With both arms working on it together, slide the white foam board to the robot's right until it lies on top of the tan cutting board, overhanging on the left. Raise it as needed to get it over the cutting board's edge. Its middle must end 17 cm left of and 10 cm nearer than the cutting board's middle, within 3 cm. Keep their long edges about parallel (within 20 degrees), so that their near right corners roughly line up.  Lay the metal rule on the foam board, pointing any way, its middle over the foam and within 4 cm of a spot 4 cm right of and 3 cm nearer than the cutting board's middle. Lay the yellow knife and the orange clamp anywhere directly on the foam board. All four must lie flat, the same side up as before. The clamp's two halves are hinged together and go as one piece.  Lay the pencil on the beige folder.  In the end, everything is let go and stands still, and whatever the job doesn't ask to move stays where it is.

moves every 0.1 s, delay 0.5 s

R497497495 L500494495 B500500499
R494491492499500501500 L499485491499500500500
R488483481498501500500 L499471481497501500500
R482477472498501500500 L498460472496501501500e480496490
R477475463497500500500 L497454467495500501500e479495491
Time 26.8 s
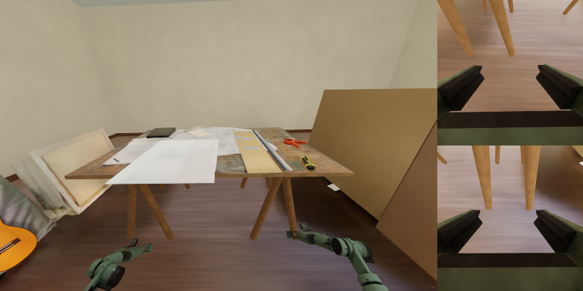C520 R605694413497568574600502502077e613648273 L388704400501568574600497502077e386649259 E500521

R475472457496501500500 L497451463494501501500
R474471457495501500500 L499458469495501501500
R474472459495501500500 L499467476497501501500
R479477468 L499478486
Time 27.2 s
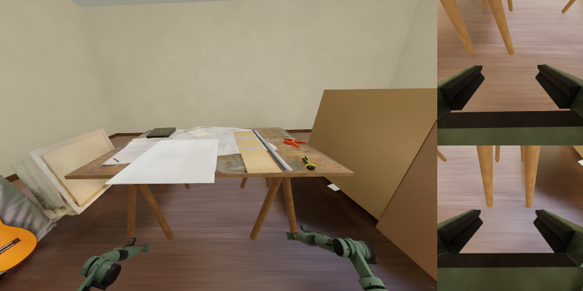C520 R602690406498570572600501502077e610649270 L388695393501570571600498501077e384649257 E500521

R484482477499500500500e502500497 L500488493499500500500
R490488486e510501503 L500494497
R494492493499500500500 L500497499
R497495498 L500497501
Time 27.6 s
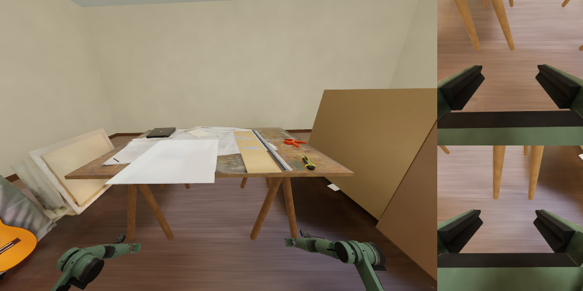C520 R592678387500575567600500501077e603650262 L387677379500576565600500501077e378648256 E500521

R499497502 L500498501
R499498503
R499498503 L500498500
hold
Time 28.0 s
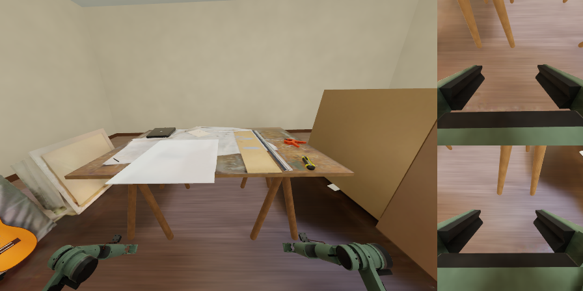C520 R586673376500577564600499501077e601650259 L387673375499578563600500501077e376647256 E500521

hold
hold
E525646
E525646
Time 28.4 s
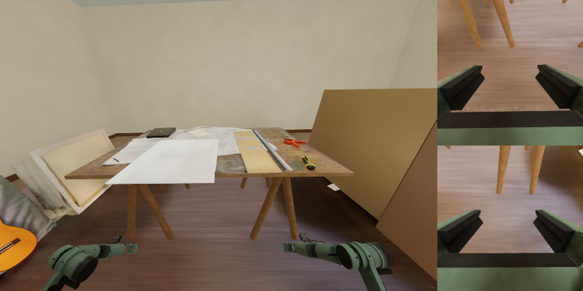C520 R586672376501577564600499500077e601650260 L387673375499577563600500501077e376647256 E500521

E509599
E501530
hold
hold
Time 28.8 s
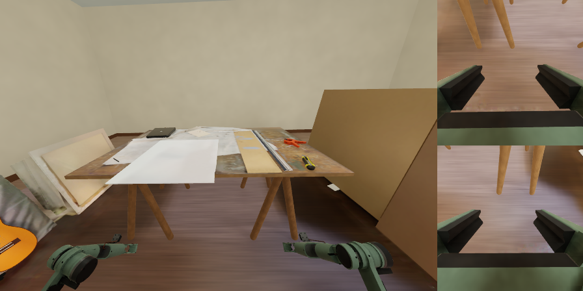C520 R585672376501577564600499500077e601650260 L387673375500577563600500501077e376647256 E501524

hold
R500493500e501493499 L500493500e499493499
R500486500e501486499 L500486500e499486499
R501483500e501483499 L500482500e500483499
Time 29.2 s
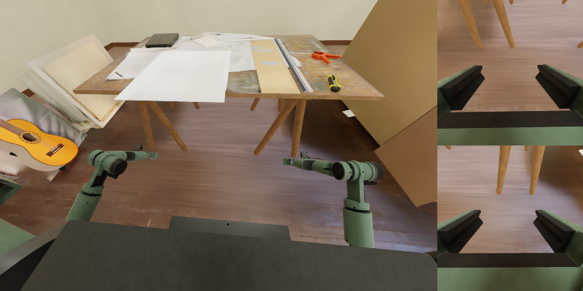C549 R597662366506577564600499491077e602639249 L399663382505577563600500492077e378637264 E505550

R500482500e501483499 L500482500e500483499
R500482500e500483500 L500483500e500483499
R500483500e500483499 L500483500e500483499
R500483500e500483499 L500482500e500483499
R500482500e500483499 L500482500e500483499
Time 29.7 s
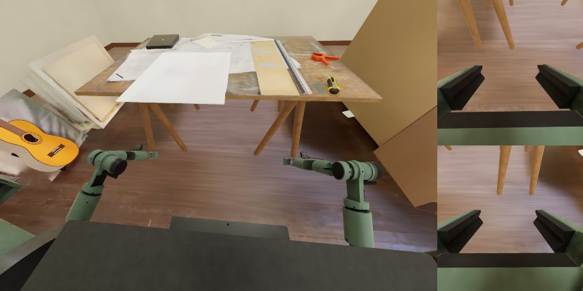C549 R593664364507577563600500490077e597641247 L395664383506577563600500491077e373639265 E505550

R500482500e500483499 L500483500e500483499
R500482500e500483499 L500483500e499483499
R501483499e500483499 L500483500e499483499
R500483500e500483499 L501483500e500483499
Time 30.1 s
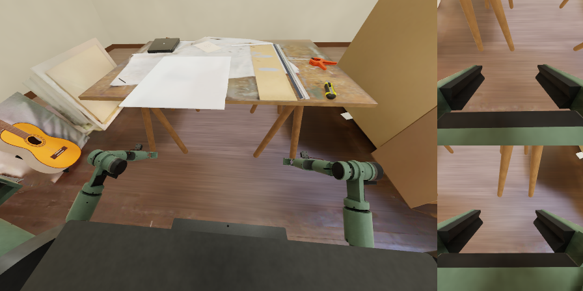C549 R595665364506577564600500491077e601643247 L397666380505577563600500492077e376640262 E505550

R500482500e500483500 L500482500e500483499
R500482500e501483500 L500482500e500483499
R500483500e500483499 L500483500e500483499
R500483500e500483499 L500483500e500483499
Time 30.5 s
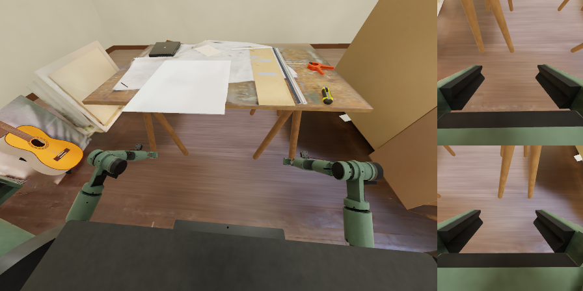C549 R595665364505577564600500492077e602643247 L397666378504577564600500493077e377641260 E505550

R500482500e500483500 L500483500e500483499
R500482500e500483499 L500482500e500483499
R500483500e500483499 L500482500e500483499
R500483500e500483499 L500483500e500483499
